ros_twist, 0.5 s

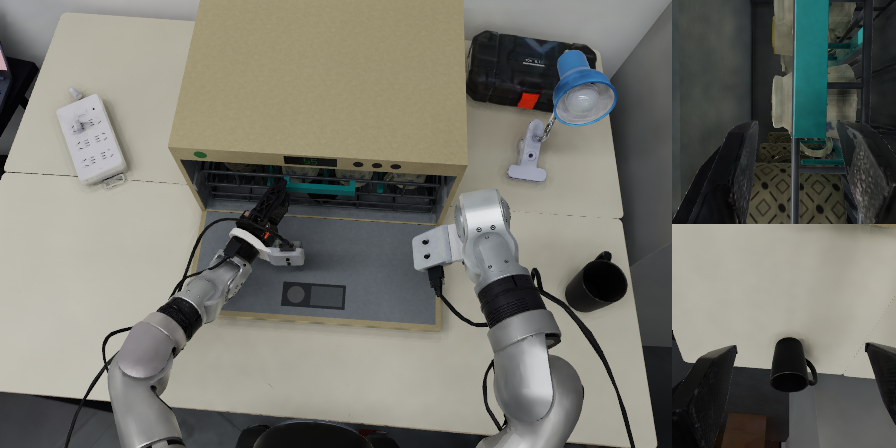R 352 -210 216, 2 -25 -97, 99 15 -2, 74. L 482 96 139, 89 -46 0, 0 0 -100, 44. Camera 78 -20 958, 40 3 -92, 7 -100 0

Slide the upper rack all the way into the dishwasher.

right_twist: {linear: {x: 0.000, y: 0.000, z: 0.000}, angular: {x: 0.00, y: 0.00, z: 0.00}}
right_gripper: {position: 0.074}
left_twist: {linear: {x: -0.063, y: 0.016, z: 0.002}, angular: {x: 0.00, y: 0.00, z: 0.01}}
left_gripper: {position: 0.044}
